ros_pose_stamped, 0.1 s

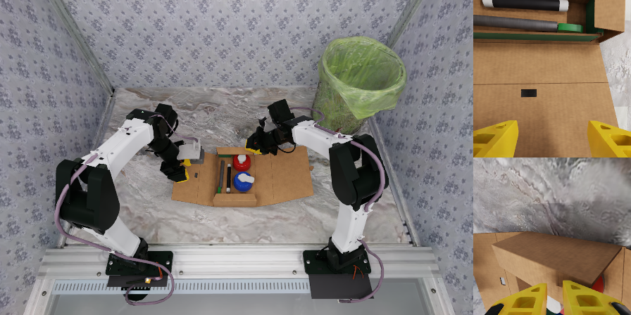R 378 -48 76, 14 65 -75, -13 -73 -67, 10. L 270 166 114, -12 -38 -92, -99 1 13, 50. Camera -112 -1 853, 50 0 -87, 0 -100 -1
right_pose: {position: {x: 0.3780, y: -0.0480, z: 0.0762}, orientation: {x: -0.930, y: 0.088, z: -0.042, w: 0.354}}
right_gripper: {position: 0.0102}
left_pose: {position: {x: 0.2702, y: 0.1662, z: 0.1141}, orientation: {x: 0.697, y: -0.687, z: 0.090, w: 0.182}}
left_gripper: {position: 0.0504}

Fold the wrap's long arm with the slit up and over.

right_pose: {position: {x: 0.3724, y: -0.0517, z: 0.0694}, orientation: {x: -0.935, y: 0.097, z: -0.029, w: 0.341}}
right_gripper: {position: 0.0101}
left_pose: {position: {x: 0.2846, y: 0.1963, z: 0.1245}, orientation: {x: 0.673, y: -0.688, z: 0.174, w: 0.207}}
